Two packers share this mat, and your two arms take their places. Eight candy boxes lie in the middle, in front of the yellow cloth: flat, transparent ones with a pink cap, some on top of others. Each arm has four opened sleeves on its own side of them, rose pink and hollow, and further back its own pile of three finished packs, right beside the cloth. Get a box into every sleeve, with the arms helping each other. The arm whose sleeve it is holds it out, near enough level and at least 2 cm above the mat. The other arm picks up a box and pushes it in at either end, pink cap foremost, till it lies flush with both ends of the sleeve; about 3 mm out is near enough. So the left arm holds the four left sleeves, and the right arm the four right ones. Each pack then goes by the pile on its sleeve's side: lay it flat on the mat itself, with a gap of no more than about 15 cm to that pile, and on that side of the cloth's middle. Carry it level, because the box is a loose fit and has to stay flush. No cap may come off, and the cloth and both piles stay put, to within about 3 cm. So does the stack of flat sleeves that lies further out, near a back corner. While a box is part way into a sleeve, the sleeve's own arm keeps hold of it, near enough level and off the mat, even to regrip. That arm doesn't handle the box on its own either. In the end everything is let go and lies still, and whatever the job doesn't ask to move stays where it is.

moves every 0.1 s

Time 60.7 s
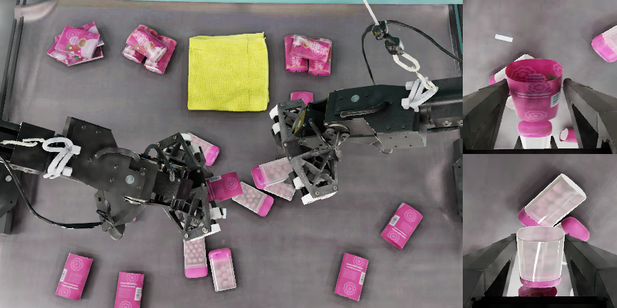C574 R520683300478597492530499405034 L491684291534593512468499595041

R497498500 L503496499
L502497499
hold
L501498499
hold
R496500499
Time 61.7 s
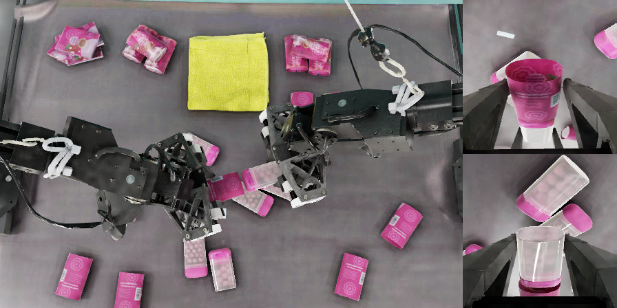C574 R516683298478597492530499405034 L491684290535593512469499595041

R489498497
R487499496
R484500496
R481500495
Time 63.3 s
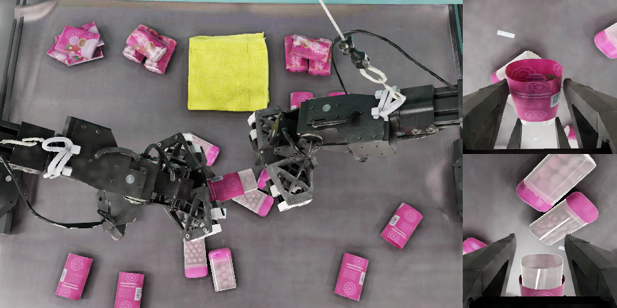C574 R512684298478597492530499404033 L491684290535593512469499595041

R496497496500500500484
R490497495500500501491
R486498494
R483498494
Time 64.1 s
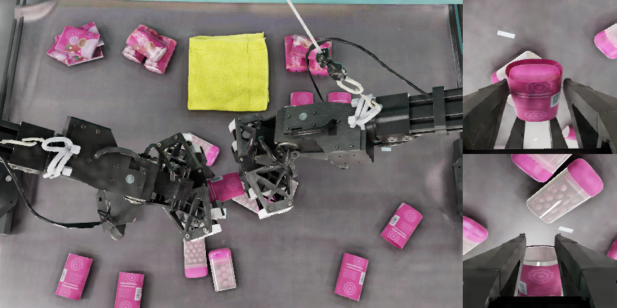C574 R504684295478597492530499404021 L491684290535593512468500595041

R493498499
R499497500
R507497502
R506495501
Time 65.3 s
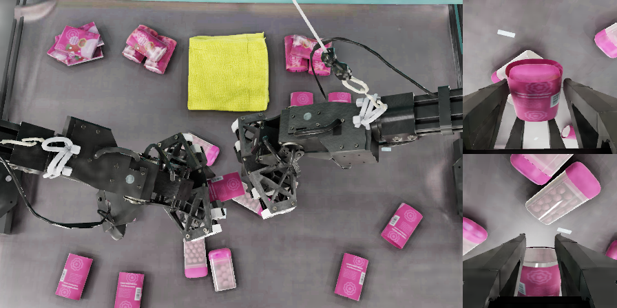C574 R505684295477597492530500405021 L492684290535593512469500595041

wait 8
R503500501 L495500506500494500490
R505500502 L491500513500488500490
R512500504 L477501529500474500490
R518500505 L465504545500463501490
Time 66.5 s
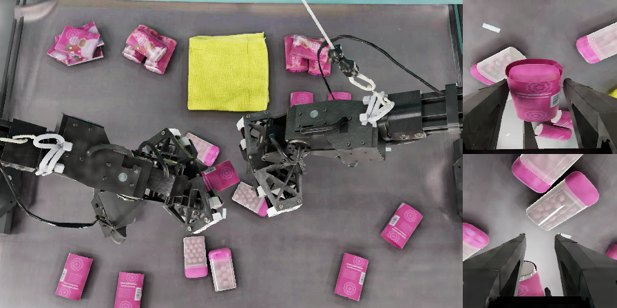C574 R508683296477597492530500405021 L488683296533592519449501586041

R527501505500500499508 L457504558500454502490
R533501504500500499508 L453504563501450502490
R540501503500500499516 L450505565501448502490
R544502501500500499512 L449505563501449503490
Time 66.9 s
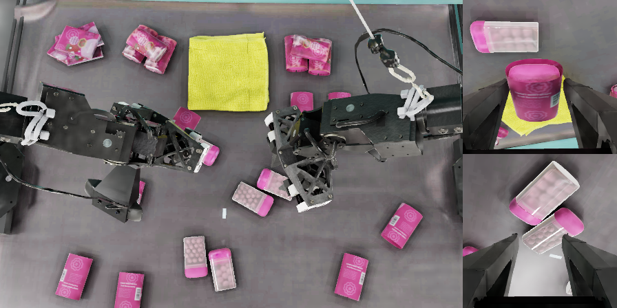C574 R520683297478597493530500405035 L474682316517592534408502539041

R543503501500501499516 L456514553501458503490
R541504500500501499511 L463523542500465503490
R533503499499500499512 L477535523500480503490
R528504499499500499507 L484546510500491504490
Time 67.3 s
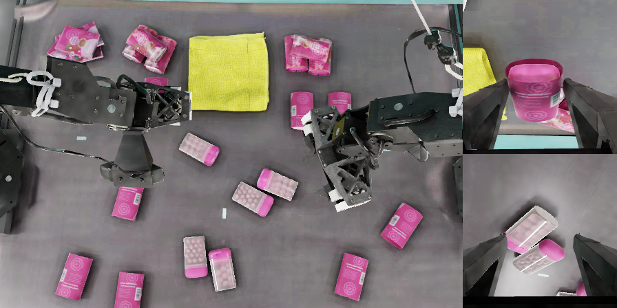C574 R533682297477597493530500405052 L465688329503592539400502502041

R520505500500501499505 L491541503500498503490
R514505500 L492533500500500503490
R508505500 L492522500500500503490
R505506500 L492515500500500504490
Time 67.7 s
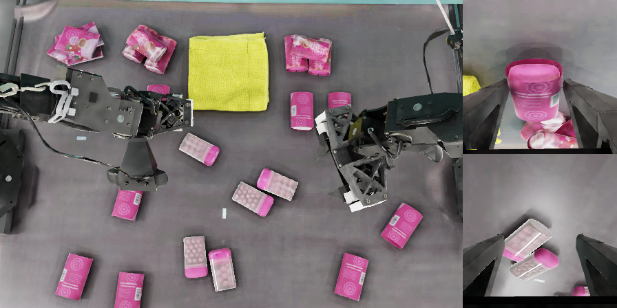C574 R537682297476597493530500405055 L464696329503592539400502502041

R502505500 L492511499500500504490
R501505500 L492509499500499503490
R501505500 L493508499499500503490
R502505499 L493508499499500503490
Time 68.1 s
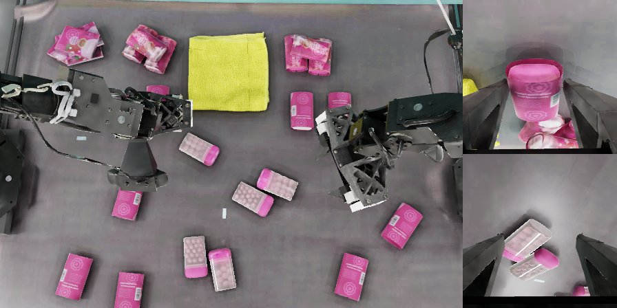C574 R537682297476597493530500405055 L464697329502592539400501502041

R501505500 L493507499
R501505500 L496504500
R501503500 L497503500
hold
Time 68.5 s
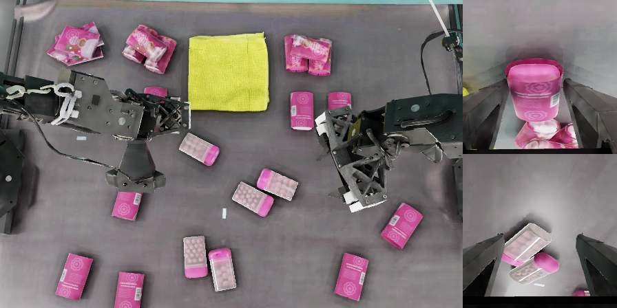C574 R537683297477597493530500404055 L463698329500592539400499502041

hold
hold
L499500501500499500517
L499499500500499500517
L500492500500499500512
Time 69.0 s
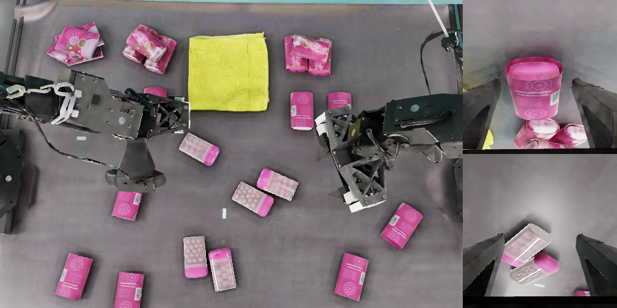C574 R537683297478597493530500404055 L462698329499592538400499501056

L501484499
L502467489
L504452479
L504462454501502497500
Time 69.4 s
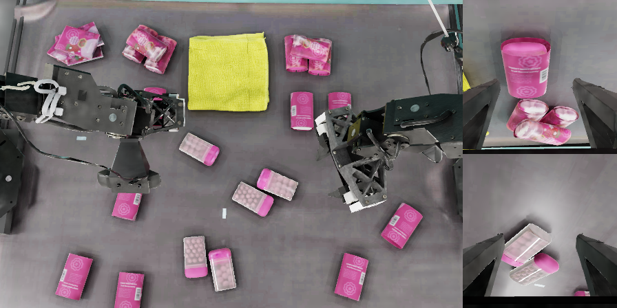C574 R537683297478597493529500404055 L460689326497592539400497499057

L503478432500504498500
R493501496499494500500 L502490420500504498500
R485501493499489500500 L499494419499504498500
R465500485500476500500 L498496420499503498500
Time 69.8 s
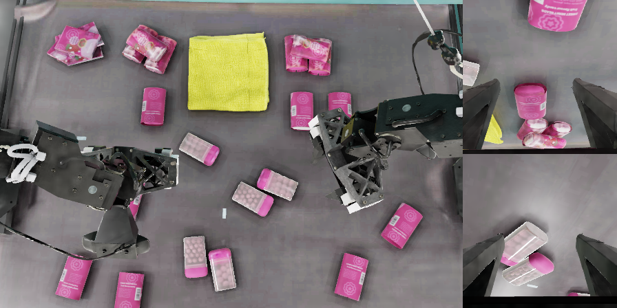C574 R535684296479597491538499408055 L459686300499592539400498503057

R449500477500466501500 L499497420499503498500
R435500469499457502500 L499498419500503499500
R429500465498452502500 L498498418500503499500
R426500464498450501500 L497498418499503499500
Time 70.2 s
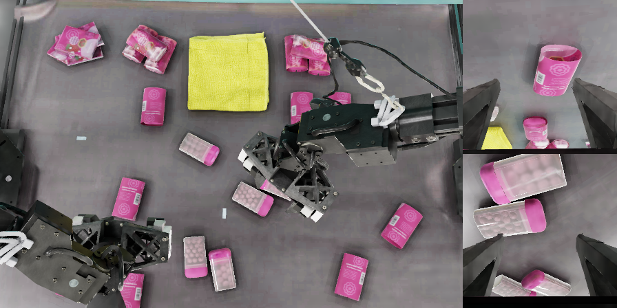C574 R513686287487597480580498440055 L458687274500592539400498505057

R426499464499450501500 L497498417499503499500
R430498466499453502500 L497498422499503499500
R435496468499456502500 L496498428
R451494475499468502500 L498497445
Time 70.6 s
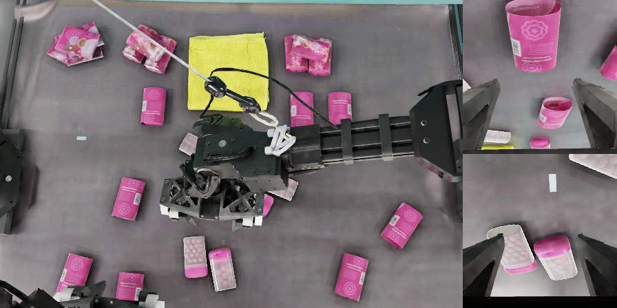C574 R490689276501597475600497492055 L456687249501592539400498508057

R466491482499478502500 L499497461
R481489490499488503500 L500495478
R490487494500494503500 L502495488
R494487495500498503500 L501495492
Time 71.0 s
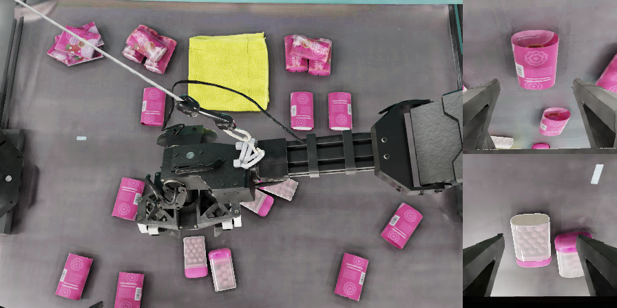C574 R484690274505597475600496505055 L456688244501592539400498508057

R495487496500498503500 L501495492
R496487495500498504500 L502495492
R495487496500498504500 L501495492
R496488496500498503500 L500496495
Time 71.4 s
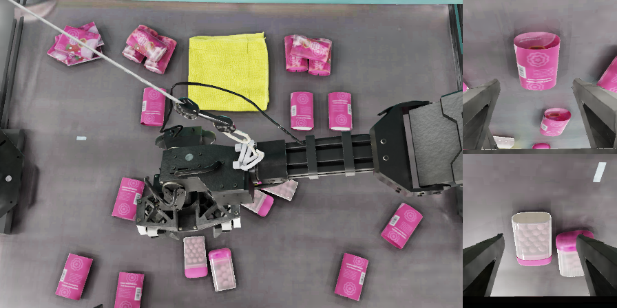C574 R484689273505597475600497506055 L456687242502592539400499508057

R497488497 L500497496
R498490499 L501498499
R498492500
R499495501
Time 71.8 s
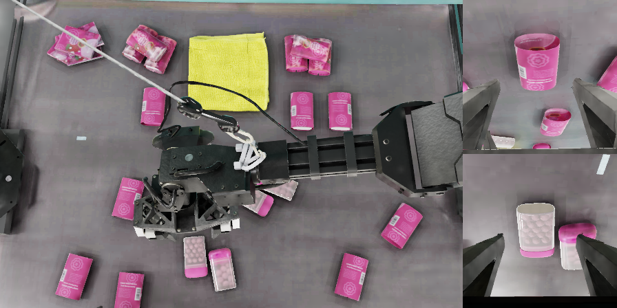C574 R483687272504597475600498507055 L456687242502592539400499508057

R499497501
hold
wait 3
R499507499 L500506502
R497515497 L500513504
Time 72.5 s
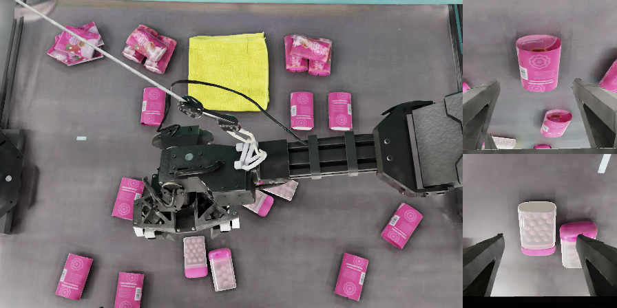C574 R483687272503597475600499507055 L457687241503593538400500508057

R498527494500499500500 L499525510
R500538492 L499534515
R503539492 L499532516
R506536493500499496500 L499525515
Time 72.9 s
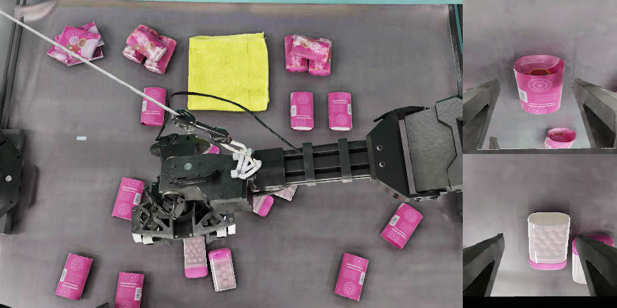C574 R481693271500597475600502508055 L457695243504593537400501509057

R507526496499500496500 L499516512
R507521498499500496500 L498511511
R507518499500500496492 L498509509
R507517499500500496492 L498508509
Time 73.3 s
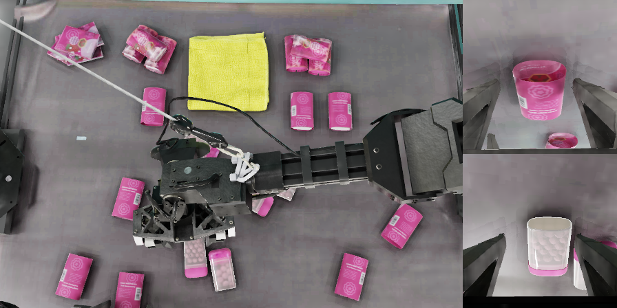C574 R481695270500597474600502508050 L457696244504593537400501510057

R507517499500500496495 L498507509
R507517499500500496500 L498507509
R506513499 L498505507
R503506499 L500503504
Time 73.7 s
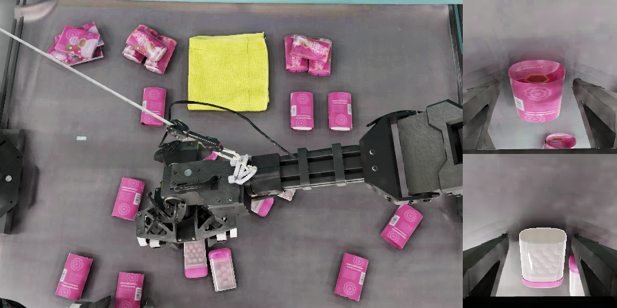C574 R482698270503597475600499508048 L456698245503592538400500509057

R502503499500500500476 L499502502500500501474
R501501499500500500476 L500501501500501500474
R502501499500500499486 L500500501500501500484
R502501501500500499491 L500500500500501500490
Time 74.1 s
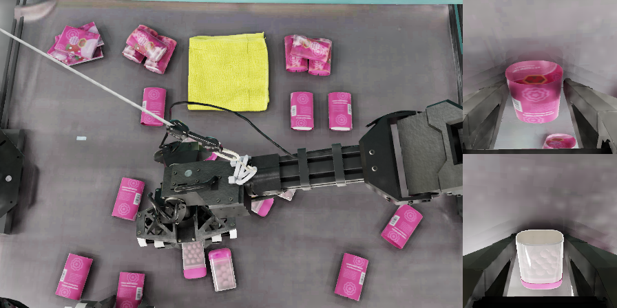C574 R482698270502597474600500508034 L457698246503592538400499508041

R502501501500500499491 L500500500500501500490
R502502501500500499491 L500500500499500500490
R501492501 L500494500
R500483501 L500487500
R506464508501508500490 L501470504500503500490
R509444514500517502490 L503454505500505500490
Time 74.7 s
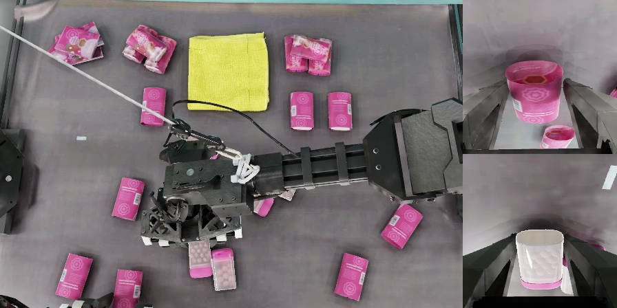C574 R486695270505597475600495503034 L456694247502592539401498511041

R519448528500533504490 L514456523499519499490
R528466543501546504490 L525466540498532498490
R534482552501553504490 L530481556499540498490
R535489552501554504490 L532489560499542498490
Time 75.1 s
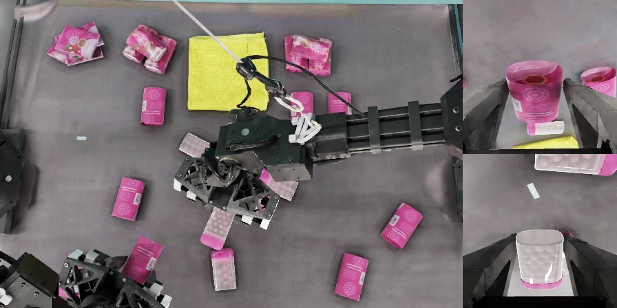C574 R497685283491597478587496450034 L463685262516593534413497550041

R536491550501554503490 L530494560499543498490
R537493548501553502490 L530496558499543497490
R523494540501545503490 L527496554499538497490
R510496531501536502490 L524497547499534497490
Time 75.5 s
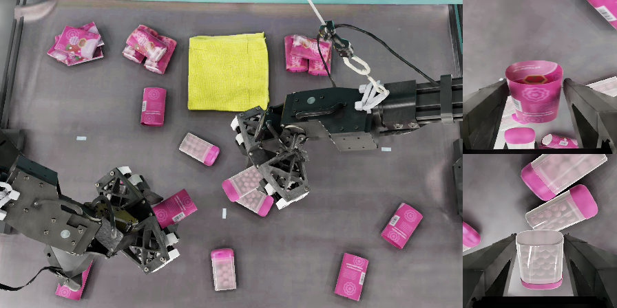C574 R509684298480597488542498409034 L473684283531593520451498587041

R493496515501520502490 L517497533499523498490
R482496503501508502490 L512498521499515498490
R482495500501502502490 L506498508499507499490
R488498500 L504498501499503499490
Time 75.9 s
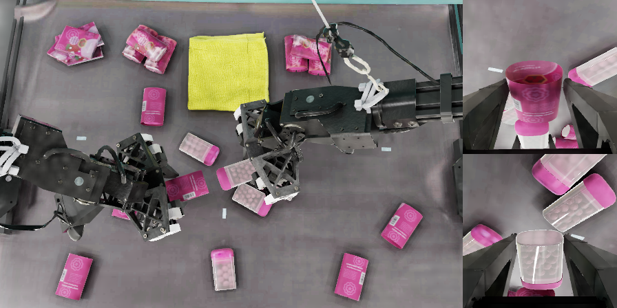C574 R506683300478597492531499405034 L477684291535593513468499595041

R492498501 L501498499
R493499501 L501497499
R493498502 L501497499
R494499501 L501498500
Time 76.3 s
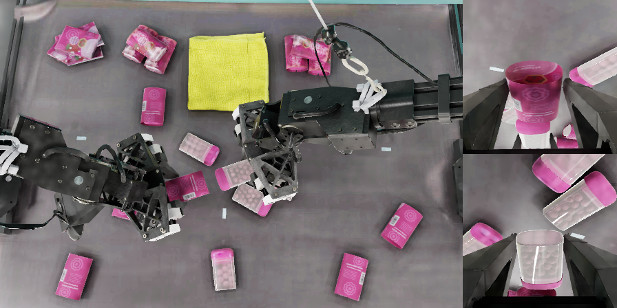C574 R506683300478597492531499405034 L477684290535593512468499595041

R495499501
R496499501 L501498499
L501498500
hold
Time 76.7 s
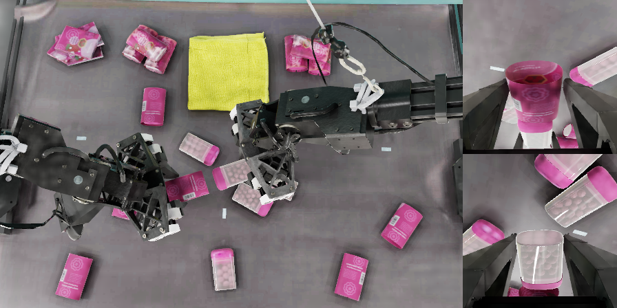C574 R505683300477597492530499405034 L477684290535593512468500595041

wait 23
R498499499500502500490
R494498498500503501490
R491498497
R490498495
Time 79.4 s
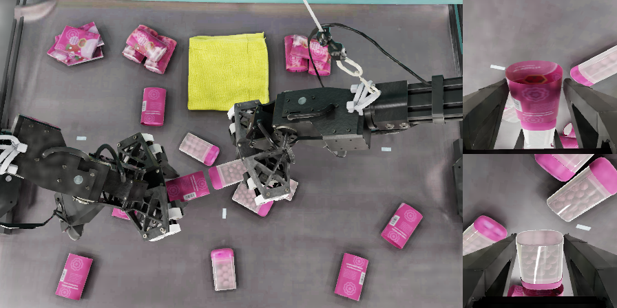C574 R503683300477597493527499404033 L477684290535593512468500595041

R490498495
R490498495
R486499494
R483500493
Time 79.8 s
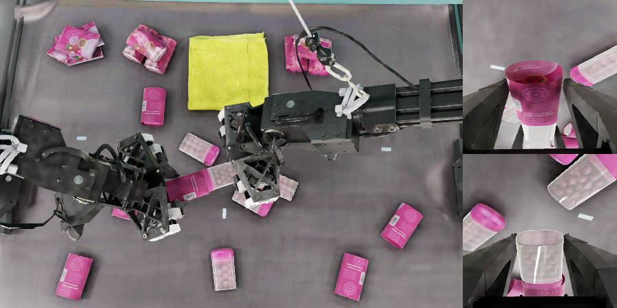C574 R499683298477597493527499404033 L477684290535593512468500595041

R480500491
R478500492
R481500492
R484499493
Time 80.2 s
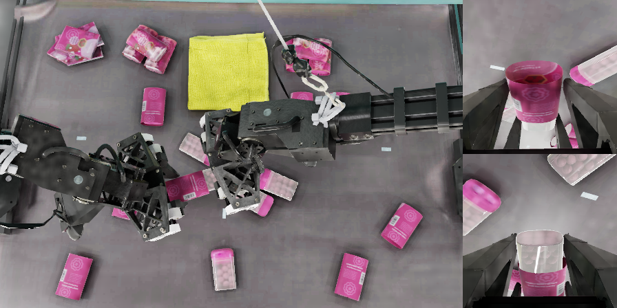C574 R492683296476597493527499404033 L477684290535593512468500595041

R491498496500500500515
R494498497500500500515
R504498502500500500511
R511498506500499500500
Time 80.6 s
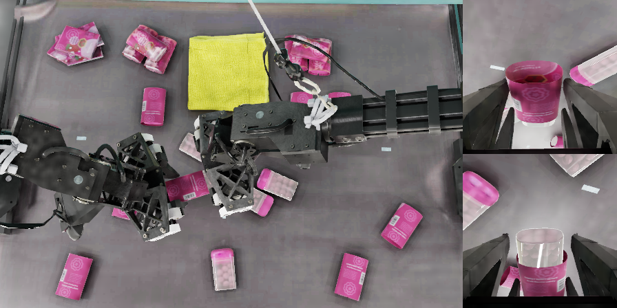C574 R491684296477597493527499404047 L477684290535593512468500595041

R520498509
R523494511500498502500
R518492509500498502487
R512494506499499501487
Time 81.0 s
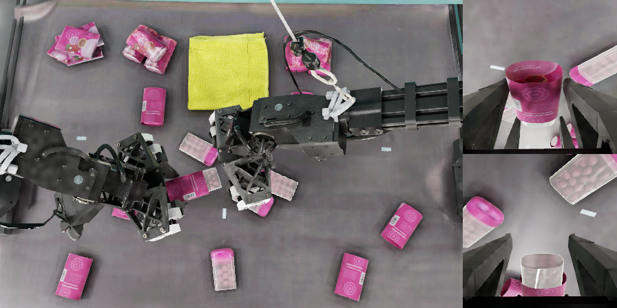C574 R497684298477597492530499404039 L477684290535593512468500595041

R502494499499499501478
R496495495500500501484
R490495494500500501491
R486495493
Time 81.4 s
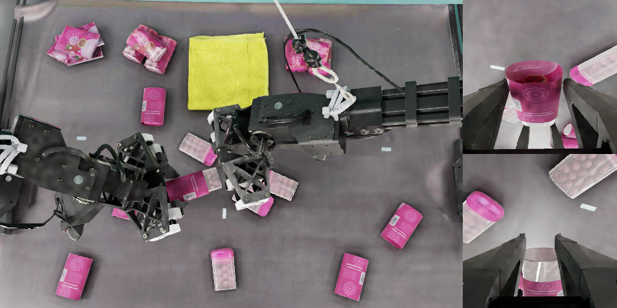C574 R495683297476597492529499404021 L477684290535593512468500595041

R485498493
R484498493
R486498494
R488499494
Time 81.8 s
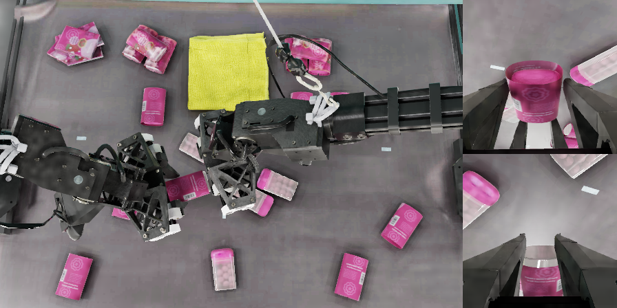C574 R490683296477597491529499404021 L477684290535593512468500595041

R491498496
R493498496
R500497498
R507497501
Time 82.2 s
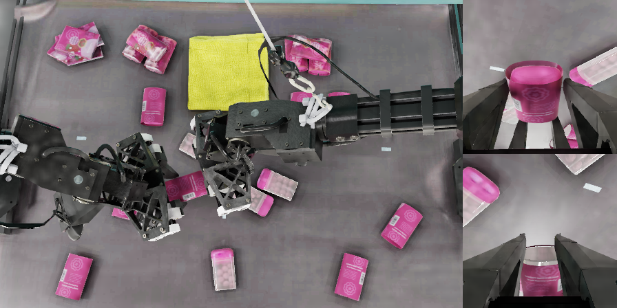C574 R490684296478597492529498404021 L477684290535593512468500595041

R507496500
R505494500
R503492500
R502493500
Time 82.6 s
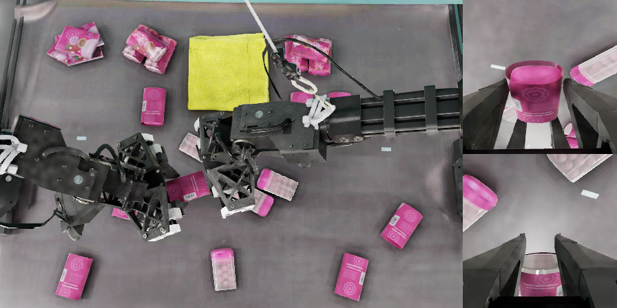C574 R491685295478597492529498404021 L477684290535593512468500595041

R501493500
R501493500
R501494500
R501497500
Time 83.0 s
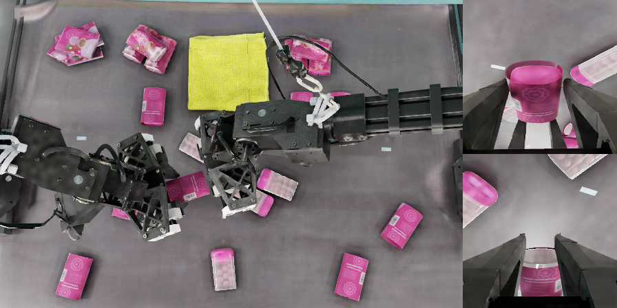C574 R491683295477597492530499404021 L477684290535593512468500595041

hold
hold
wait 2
R506499502501499500500 L495501507500494500490
R513499503 L489501514500488500490
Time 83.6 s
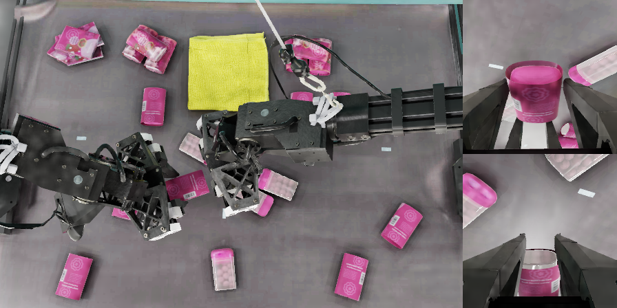C574 R492683295477597491530499405021 L476684291535593513464500593041

R522500491500488500505 L475501532500474500490
R527501479500477500505 L463501548500462501490
R528502462500467500511 L455501560501454501490
R526502448500460500509 L450502564501450501490
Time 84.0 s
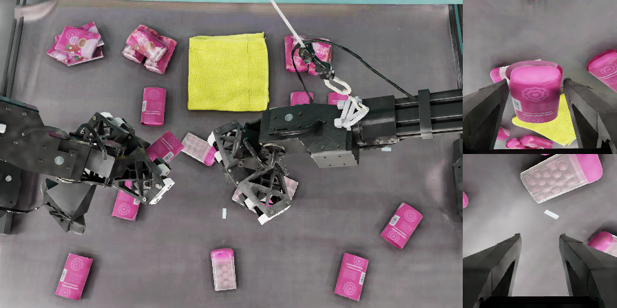C574 R501682288479597486558500419030 L465683307526593528425501566041

R525502440499456499513 L448503565501449501490
R526503439499455498509 L447503564501449502490
R526504442500455499512 L455512553500458502490
R526504442500455499508 L462520543500465502490
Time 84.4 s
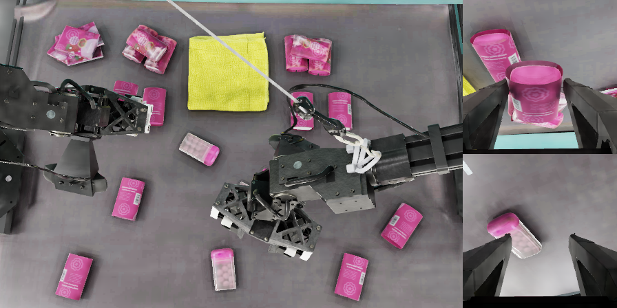C574 R509683267490597476593501463045 L450684327506592538401501514041

R524504446500459498511 L477532524500480502490
R521503452500463498507 L487542510500491502490
R513504465500474499506 L494538501
R508506476500483499500 L495530499
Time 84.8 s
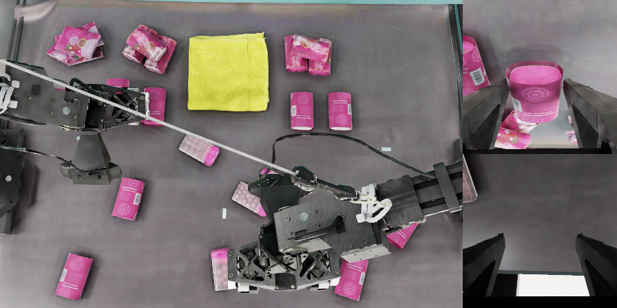C574 R517682252501597474600500504054 L446695331501592539400501501041

R503505487500491499500 L495518500
R500505494501496499500 L495511499
R498506497 L495507499
R498506498 L494506499
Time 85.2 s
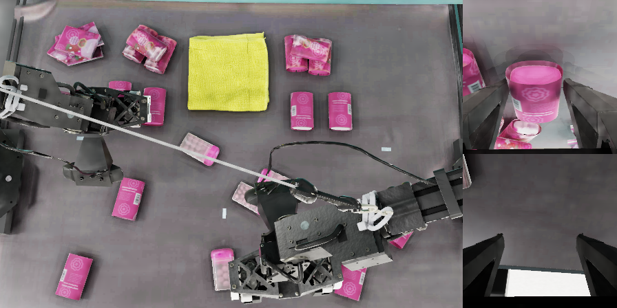C574 R517682251502597474600500509055 L446697331501592539400501502041

R499506498 L494506499
R498505498 L495505499
R499504497 L496504499
R499502498 L497503499
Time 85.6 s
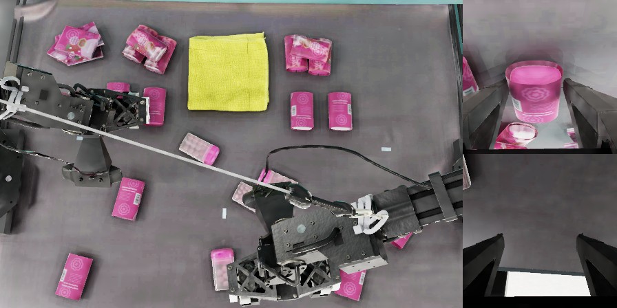C574 R517683250503597475600500510055 L445698331500592539400500501041

L498501500
L499501500
hold
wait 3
R499500500500494500500 L500499500500500501517
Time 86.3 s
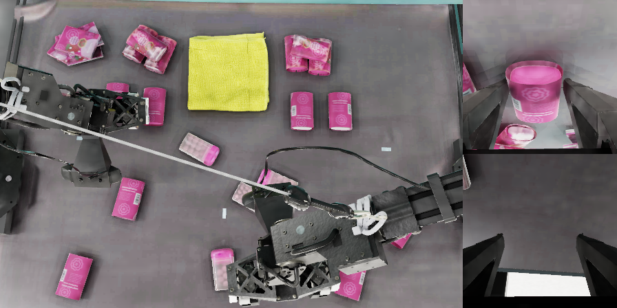C574 R517683250503597475599499510055 L445698331500592539400499501043

R498500501500488499500 L500499500500500501517
R495501501499476500500 L500490499500500500512
R493501502500468500500 L502481498
R491501502500460500500 L502465489500490499500
